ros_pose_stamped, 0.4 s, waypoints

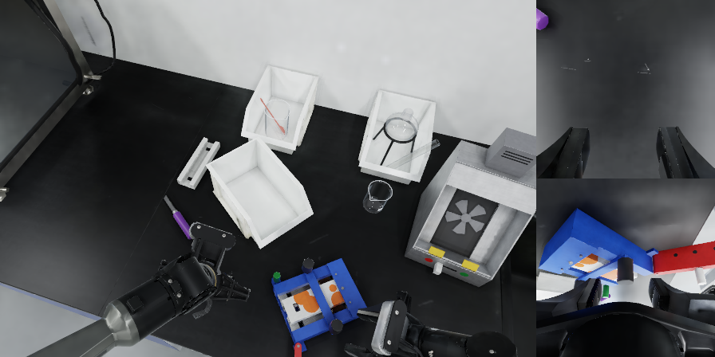R 327 -135 100, 8 71 -70, -99 10 0, 48. L 333 156 106, 30 9 -95, 0 -100 -10, 39. Camera 171 -8 790, 51 16 -84, 30 -95 1
right_pose: {position: {x: 0.3268, y: -0.1346, z: 0.1002}, orientation: {x: -0.618, y: 0.684, z: 0.259, w: 0.290}}
right_gripper: {position: 0.0478}
left_pose: {position: {x: 0.3325, y: 0.1563, z: 0.1058}, orientation: {x: -0.987, y: 0.010, z: -0.150, w: 0.048}}
left_gripper: {position: 0.0392}

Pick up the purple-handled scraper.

right_pose: {position: {x: 0.3268, y: -0.1346, z: 0.1001}, orientation: {x: -0.618, y: 0.684, z: 0.259, w: 0.289}}
right_gripper: {position: 0.0480}
left_pose: {position: {x: 0.3835, y: 0.2111, z: 0.0758}, orientation: {x: -0.938, y: -0.241, z: -0.206, w: 0.137}}
left_gripper: {position: 0.0403}
